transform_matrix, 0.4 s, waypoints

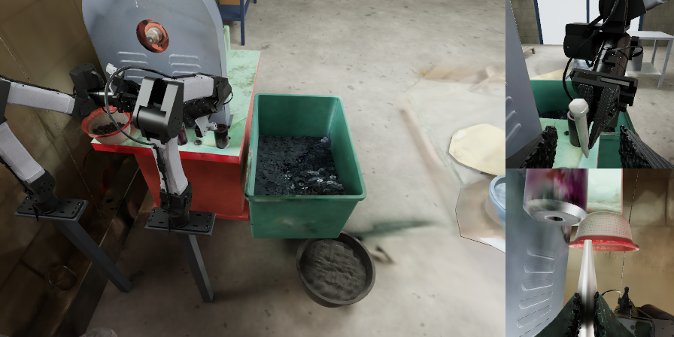R 319 -145 614, 22 83 -50, -97 23 -5, 11. L 308 -65 693, 10 -99 -2, -99 -10 -1, 45. Camera -460 -504 1258, 66 7 -75, 11 -99 0
right matrix: -0.080 -0.971 0.224 0.319 -0.501 0.234 0.834 -0.145 -0.862 -0.046 -0.505 0.614; gripper: 0.011
left matrix: -0.009 -0.995 0.101 0.308 -0.025 -0.101 -0.995 -0.065 1.000 -0.011 -0.024 0.693; gripper: 0.045

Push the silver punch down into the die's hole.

right matrix: 0.004 -0.965 0.261 0.318 -0.445 0.232 0.865 -0.137 -0.896 -0.119 -0.428 0.645; gripper: 0.000
left matrix: -0.008 -0.995 0.101 0.308 -0.025 -0.101 -0.995 -0.065 1.000 -0.011 -0.024 0.693
